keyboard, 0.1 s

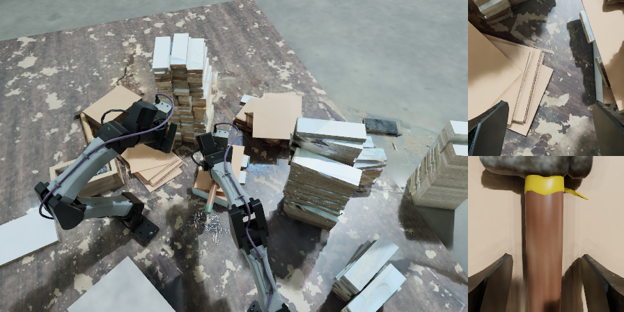R -48 1003 690, 14 72 68, 98 -2 -17, 56. L -235 837 675, 34 66 67, 88 2 -47, 70. Camera 1103, 1 81 59, 100 -1 0

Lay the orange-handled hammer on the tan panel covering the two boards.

R> f6 s1 k1
